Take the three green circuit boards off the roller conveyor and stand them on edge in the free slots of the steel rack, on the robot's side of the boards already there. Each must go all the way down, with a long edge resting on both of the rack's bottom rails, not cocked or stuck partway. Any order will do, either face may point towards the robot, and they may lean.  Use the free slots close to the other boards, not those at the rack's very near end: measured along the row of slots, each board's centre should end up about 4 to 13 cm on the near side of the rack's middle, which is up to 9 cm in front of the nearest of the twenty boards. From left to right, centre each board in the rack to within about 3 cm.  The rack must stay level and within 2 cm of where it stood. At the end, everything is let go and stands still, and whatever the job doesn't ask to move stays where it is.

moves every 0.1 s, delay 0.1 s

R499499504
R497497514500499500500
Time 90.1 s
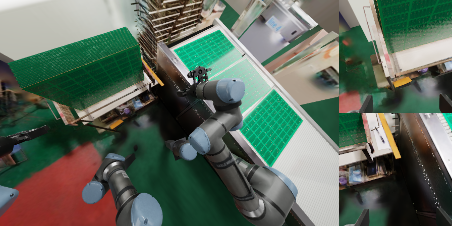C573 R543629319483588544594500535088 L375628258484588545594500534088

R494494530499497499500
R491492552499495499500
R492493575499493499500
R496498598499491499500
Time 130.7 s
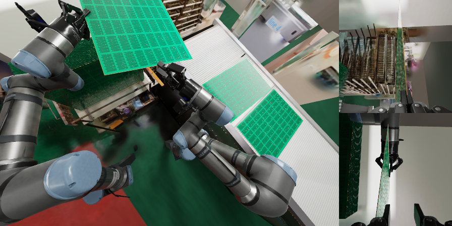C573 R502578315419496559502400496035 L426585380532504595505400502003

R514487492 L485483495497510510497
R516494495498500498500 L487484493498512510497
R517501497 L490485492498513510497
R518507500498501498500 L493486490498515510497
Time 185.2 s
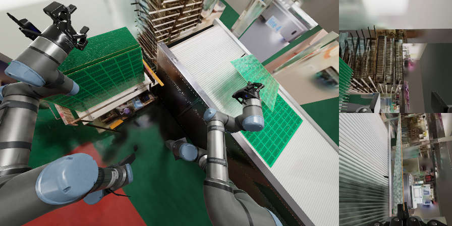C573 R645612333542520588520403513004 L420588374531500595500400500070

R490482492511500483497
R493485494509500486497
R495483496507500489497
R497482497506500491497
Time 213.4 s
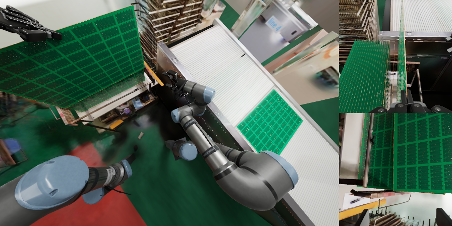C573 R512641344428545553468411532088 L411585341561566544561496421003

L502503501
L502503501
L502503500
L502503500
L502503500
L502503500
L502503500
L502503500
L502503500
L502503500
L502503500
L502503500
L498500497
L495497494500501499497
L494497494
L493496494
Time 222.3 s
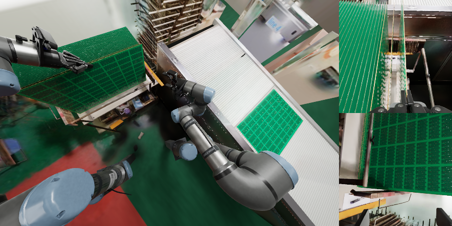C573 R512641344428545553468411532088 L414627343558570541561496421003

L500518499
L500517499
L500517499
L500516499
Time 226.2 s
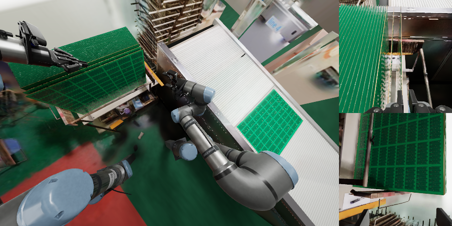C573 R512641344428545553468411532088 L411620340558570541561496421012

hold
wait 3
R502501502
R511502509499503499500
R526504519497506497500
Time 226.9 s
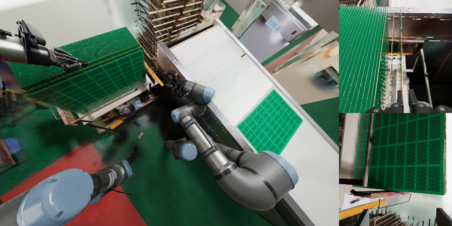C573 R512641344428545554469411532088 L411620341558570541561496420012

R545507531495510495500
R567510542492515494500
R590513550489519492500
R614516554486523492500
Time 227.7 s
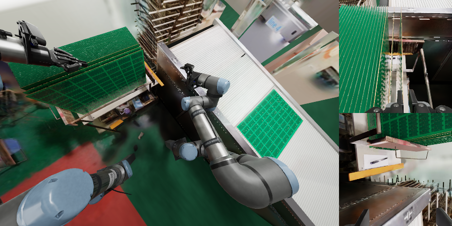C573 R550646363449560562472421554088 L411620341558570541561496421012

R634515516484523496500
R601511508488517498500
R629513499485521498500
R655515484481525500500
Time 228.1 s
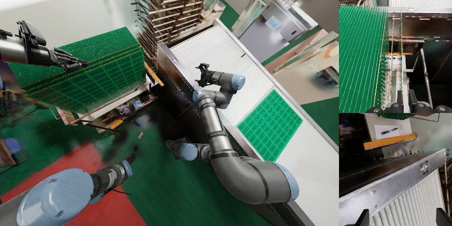C573 R579649367462569561480429568088 L411620341558570541561496421012

R630512483484521500500
R652513465481525502500
R612510470486519502500
R634511450484523504500
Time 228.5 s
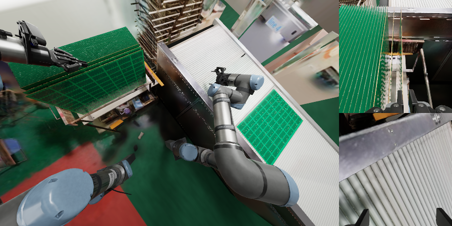C573 R613652362473578557495440580088 L411621341558570541561496421012

R601508458488517504500
R624509435485522506500
R594506446488517505500
R614507421485522508500
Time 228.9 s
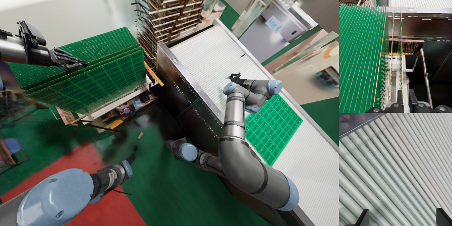C573 R640655350479583552511450586088 L411621341558570541561496421012

R586505436489517506500
R603506409487521509500
R577504428490516507500
R590504401488520510500
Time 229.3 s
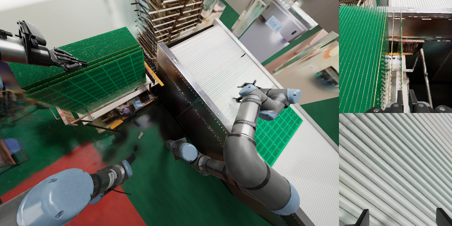C573 R663656332482587546527460587088 L411621341558570541561496421012

R566502422491516508500
R575502395490520511500
R577501373490523514500
R561500393492519512500
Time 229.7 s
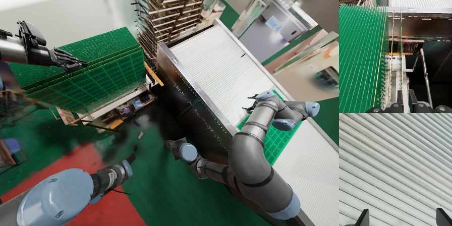C573 R681656310481589541543470585088 L411621341558570541561496421012

R558499377492521514500
R550497370493522515500
R536497396495517512500
R531496389495518513500
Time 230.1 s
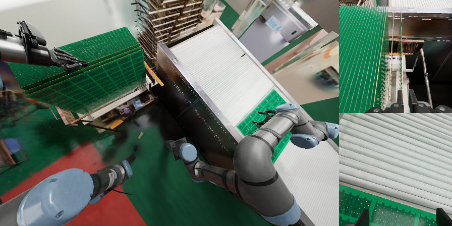C573 R695656280478590539561481577088 L411621341558570541561496421012

R523495389496518513500
R518494388497518514500
R512494395498517513500
R507495411499515511500
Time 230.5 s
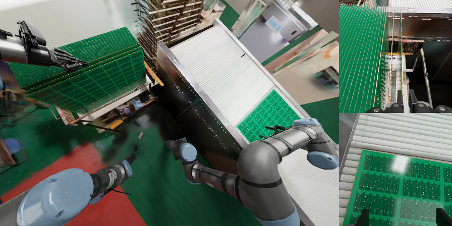C573 R701655254474588539573491568088 L411621341558570541561496421012

R503496434499511508500
R501497457500507505500
R500499475500504503500
R500499487
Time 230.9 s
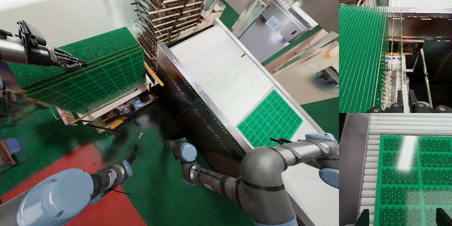C573 R701654239472587541579496561088 L411620341558570541561496421012

R500500494
R501500497
hold
hold
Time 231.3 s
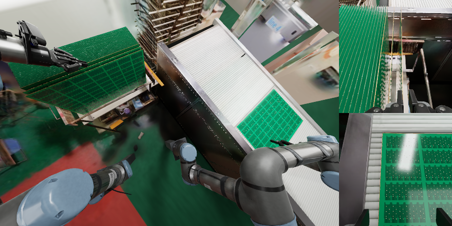C573 R701654238472586542579497561088 L411620341558570541561496421012

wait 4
R499506500494500495500
R499512499488500491500
R499518498482501486500
R499520497479501483500
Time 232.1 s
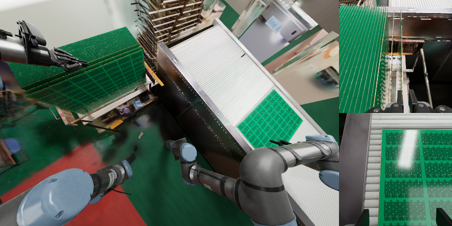C573 R702656238476590537579497561088 L411620341558570541561496421012

R499522497478501483500
R499522497479501483500
R499520497482501485500
R499518497485501488500
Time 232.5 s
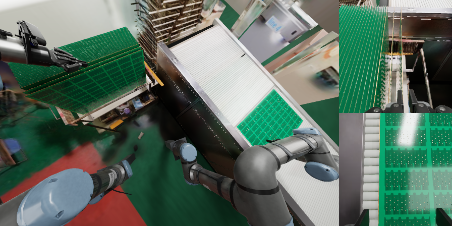C573 R702661237489597520579497561088 L411620341558570541561496421012

R499517498488501490500
R499516498490501492500
R499515499492501493500
R499513499493500494500
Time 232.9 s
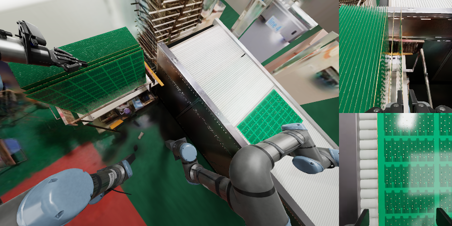C573 R702666236497599510579497561088 L411620341558570541561496421012

R499512499494500495500
R499511499495500495500
R499510499495500496500
R499509500496500496500
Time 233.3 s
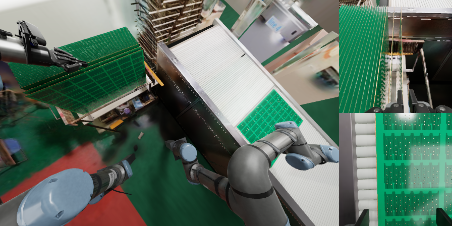C573 R701669236501600505579496561088 L411620341558570541561496421012

R499506500497500497500
R499505500
R499505500
R499505500
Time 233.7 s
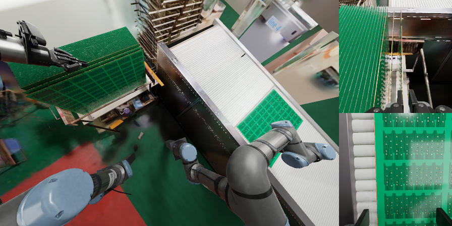C573 R701670236503600503579496561088 L411620341558570541561496421012

R499505500
R500504500
R500504500
R500503500
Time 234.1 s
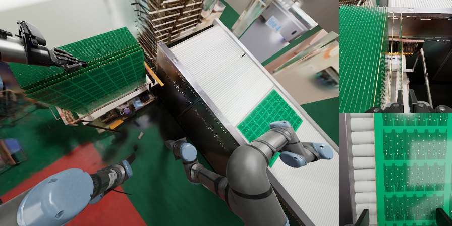C573 R701671236503600503579496561088 L411620341558570541561496421012

R499504500
R499504500
R499505500
R499505500
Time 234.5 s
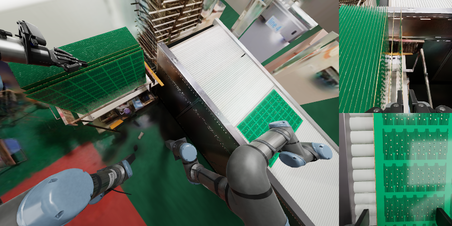C573 R701672236503600503579496561088 L411620341558570541561496421012

R500504500
R500504501
R500504501
R500504500
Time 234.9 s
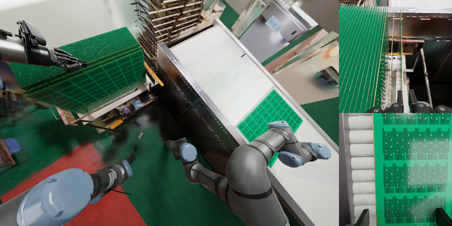C573 R701673236503600503579496561088 L411620341558570541561496421012

R499504500
R499504500
R499504500
R499503500
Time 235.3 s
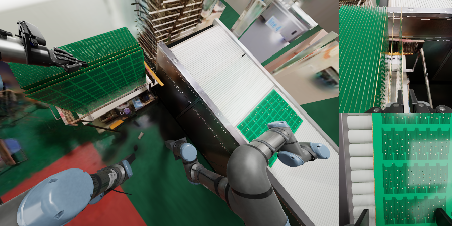C573 R702673236503600503579496561088 L411620341558570541561496421012

R499503500
R499503500
R499503500
R499503500
R499503500
R499503500
R499503500
R499503500
R499503500
R499503500
R499503500
R499503500
R500501499500504501500
R501499497500508501500
R501499497500508501500
R501499498500507501500
R501500499500504500500
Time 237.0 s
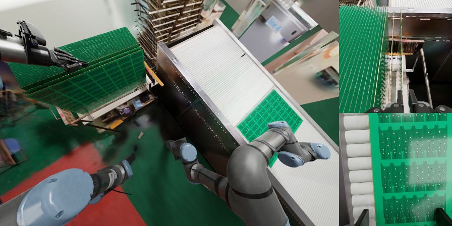C573 R702673235503600503582496557088 L411620341558570541561496421012

R502500500
R503500501
R504500502
R504500503
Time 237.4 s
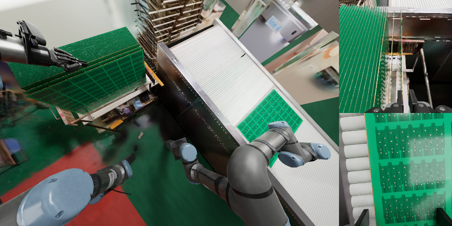C573 R702673235503600503583496555088 L411620341558570541561496421012

R505500504
R506499505
R507499506
R507499506
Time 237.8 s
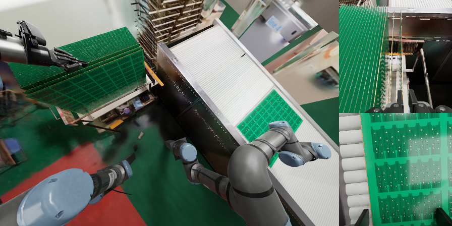C573 R703673236503600503583496555088 L411620341558570541561496421012

R507500506
R507500506
R508500506
R508500506
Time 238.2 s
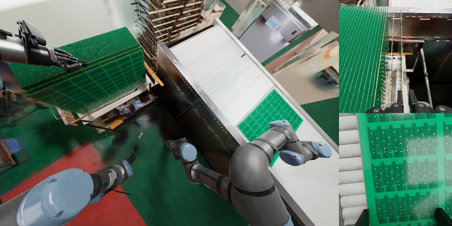C573 R705673238503600503583496555088 L411620341558570541561496421012

R508500507
R508500507
R508500507
R508500507
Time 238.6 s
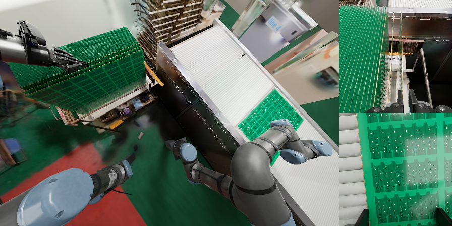C573 R707673239503600503583496555088 L411620341558570541561496421012

R508500506
R507500506
R507500506
R506500505
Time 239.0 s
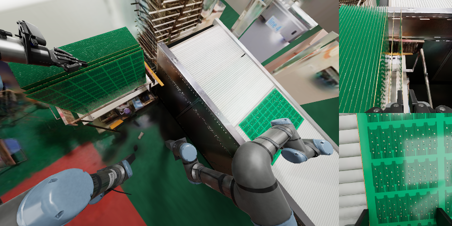C573 R709673240503600503583496555088 L411620341558570541561496421012

R505500505
R505500505
R505500505
R505500505
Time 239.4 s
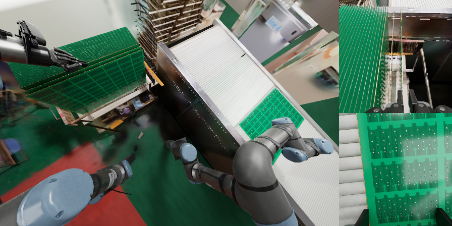C573 R710673241503600503583496555088 L411620341558570541561496421012

R505500504
R504500504
R504500504
R503500503
